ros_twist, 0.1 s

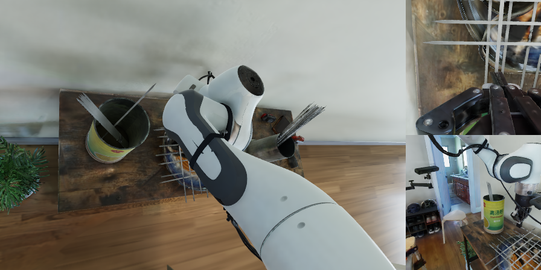R 632 -96 112, 1 6 -100, -100 -8 -1, 3. Camera 447 197 769, 20 -51 -84, -12 -86 49

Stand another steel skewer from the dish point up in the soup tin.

twist: {linear: {x: -0.001, y: 0.037, z: 0.280}, angular: {x: 0.68, y: -0.16, z: -0.20}}
gripper: {position: 0.000}
